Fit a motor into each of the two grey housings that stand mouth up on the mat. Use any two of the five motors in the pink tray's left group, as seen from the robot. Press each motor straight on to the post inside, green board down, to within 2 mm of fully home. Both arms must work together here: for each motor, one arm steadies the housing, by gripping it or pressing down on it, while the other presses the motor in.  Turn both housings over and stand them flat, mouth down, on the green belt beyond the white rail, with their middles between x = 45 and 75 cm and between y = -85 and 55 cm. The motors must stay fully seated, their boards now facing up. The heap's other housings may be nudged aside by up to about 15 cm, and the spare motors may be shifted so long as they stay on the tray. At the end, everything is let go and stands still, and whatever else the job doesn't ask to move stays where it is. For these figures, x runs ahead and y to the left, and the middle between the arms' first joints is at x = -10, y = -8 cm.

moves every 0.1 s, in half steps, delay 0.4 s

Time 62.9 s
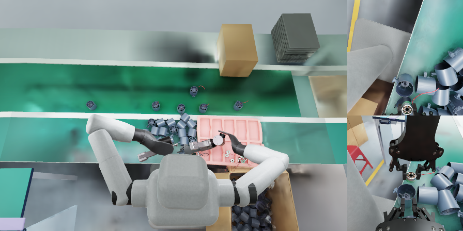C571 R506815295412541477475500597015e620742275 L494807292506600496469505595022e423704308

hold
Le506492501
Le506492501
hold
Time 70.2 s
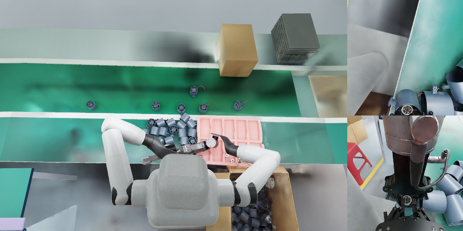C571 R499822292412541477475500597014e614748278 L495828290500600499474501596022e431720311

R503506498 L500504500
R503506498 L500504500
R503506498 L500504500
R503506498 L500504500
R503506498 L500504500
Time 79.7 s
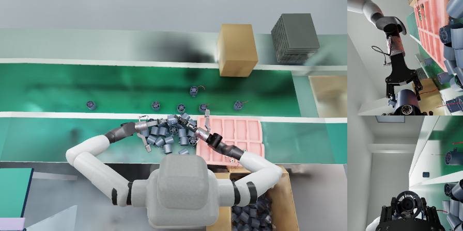C571 R503783344416500554500600500053e617754262 L497783340598500521495597525027e394729280

R520502506501500497490 L437504488
R537502509501500494490 L446504490
R549506523507498481490 L449502490498500501508
R548508533513494468490e520472501 L447502489498500501508
R533510550515494464490e505486516 L446502490501500502505
R514512562514496467490 L449502490
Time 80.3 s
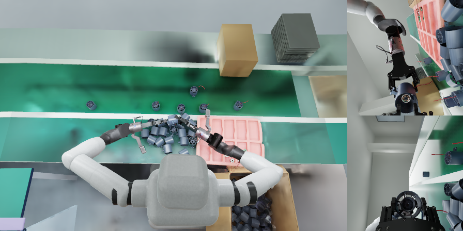C571 R506783344416501554501600500053e619753262 L487783338598499521495597525027e391728277

R501514564514496467490 L469500496
R496514564514494467490 L490502499
R495516563514494467490
R498514563516494466490 Le497508492
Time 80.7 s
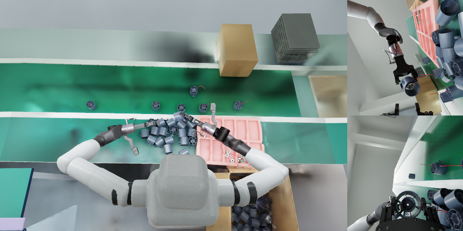C571 R512787353416517551525596510053e620749265 L477783336598500520495597526034e389726273

R498514563513494465490 Le497508492
R496516564513494465490
R496514564514494467490
R497516562514494467490
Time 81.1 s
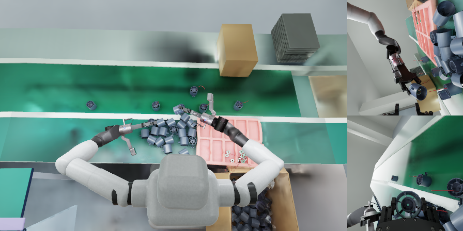C571 R512791366420533550548585521053e616748274 L475783336598500520495597526034e388725272

R498516563515494464490
R496516564513494465490e454496547
R496514564514494467490e450496544
R495516563514494467490
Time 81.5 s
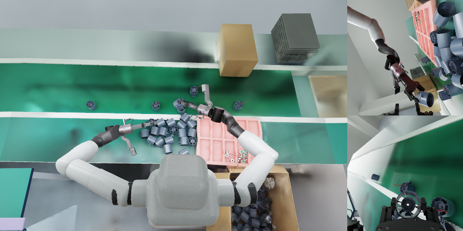C571 R512796380429549551569565532053e608747285 L475783336598500521495597525034e388726272

R498522559513494465490
R498528556513494465490
R499538550513494465490
R499546543513494465490
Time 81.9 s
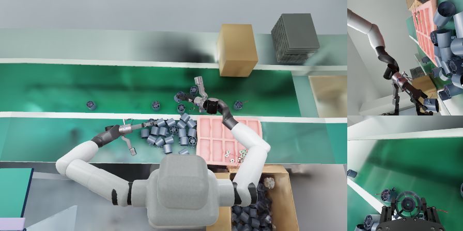C571 R512800391439559553579546540053e600745293 L475783336598500521495597525034e388726272

R498552534513494465490
R497554528513494465490
R498532516507496478490
R498530508502498492490
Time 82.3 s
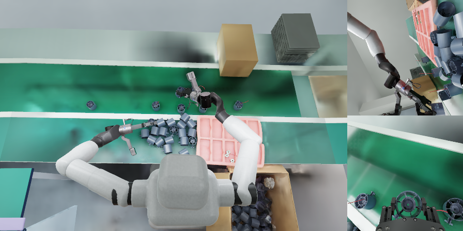C571 R512808401453567557586520547053e589743301 L475783336598500521495597525034e388726271

R504534509503500493490
R500538504503500493490
R500528500 Le499506491
R502524499 Le499508491
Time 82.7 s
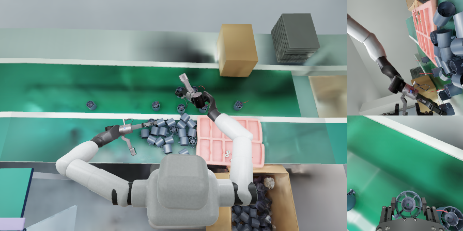C571 R512815406462570560586503550052e581743304 L475783336598500521495597525034e388726271

R500522500
R499522498
R502518499
R502514499
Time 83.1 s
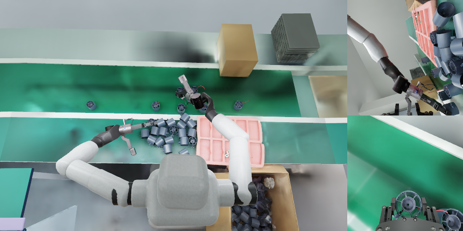C571 R512821406464570561586500550052e577744304 L475783336598500521495597525034e388727271

R502514499
R499516498
R501514497
R501508497
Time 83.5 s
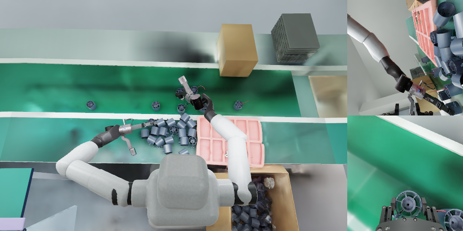C571 R512824406464571561587500550052e575745304 L475783336598500521495597525034e388727271

R501506497
R501506497
R501506497
R501506497
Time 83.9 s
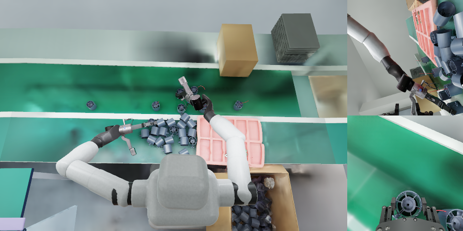C571 R512826407464570561587500550052e573746304 L475783336598500521495597525034e388727270

R501506497
R501506497
R501506497
R502506496
R502506496
R502506496
R501504497
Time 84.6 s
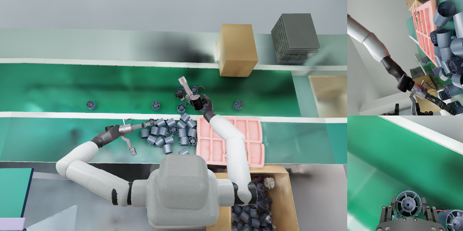C571 R512826407464570562586500550052e573746304 L475783336598500521495597525034e388727270

R502504496
R502502496499500498519
R501502497499500498519
R502488496499500498516
R502466499
R505444497
R507430496
R513418487
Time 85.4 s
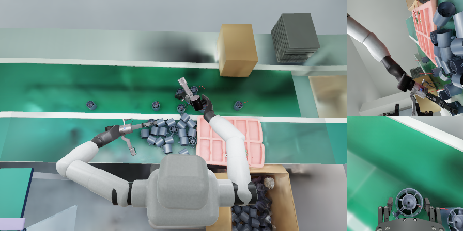C571 R513827405465572560586499551069e575745304 L475783336598500521495597525034e388727270

R516412477
R522410471
R523408469
R514438484e537496483
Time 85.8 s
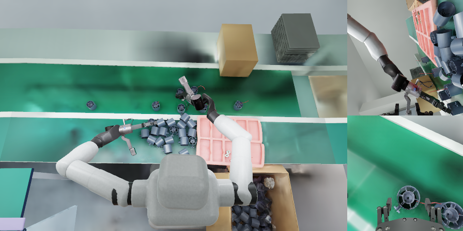C571 R515815401466572560586499550069e586742302 L475783336598500521495597525034e388727270

R501470502e511504491
R497492502
R497492502
R498490504
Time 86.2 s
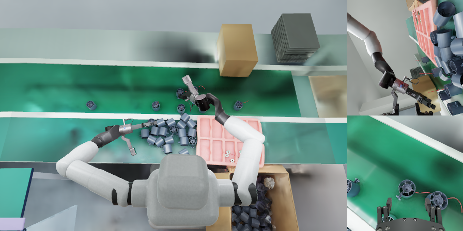C571 R519802396465572561586499550069e595740300 L475783336598500521495597525034e388727270

R498490504
R498492504
R499494503
R499496503
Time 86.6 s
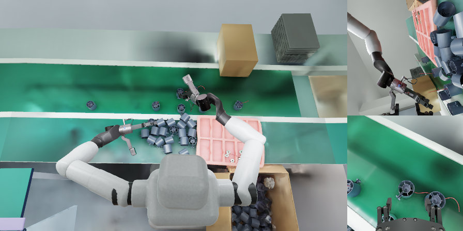C571 R519802396465572561586499550069e596740299 L475783336598500521495597525034e388727270

hold
hold
hold
hold
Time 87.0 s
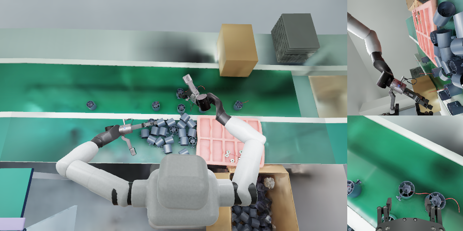C571 R519802396465571561586500550069e596740299 L475783336598500521495597525034e388727270

hold
hold
hold
hold
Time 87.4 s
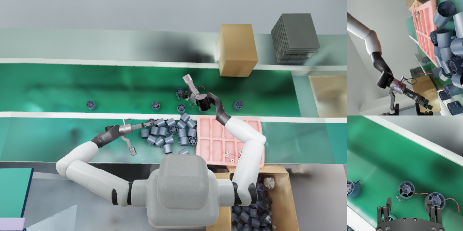C571 R519801396465571561586500550069e596740299 L475783336598500521495597525034e388727270

hold
hold
hold
hold
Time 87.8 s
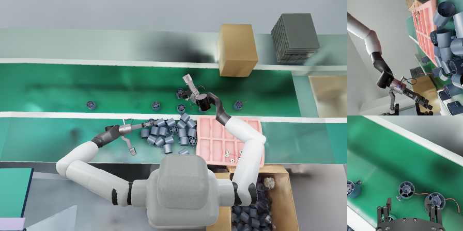C571 R519801396465571561586500550069e596740299 L475783336598500521495597525034e388727270

hold
hold
hold
hold
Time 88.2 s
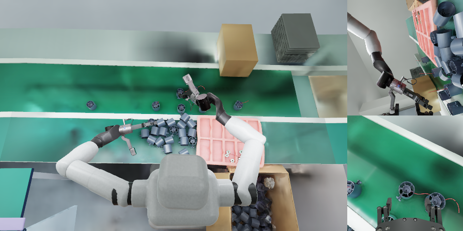C571 R519801396465571561586500550069e596740299 L475783336598500521495597525034e388727270

done
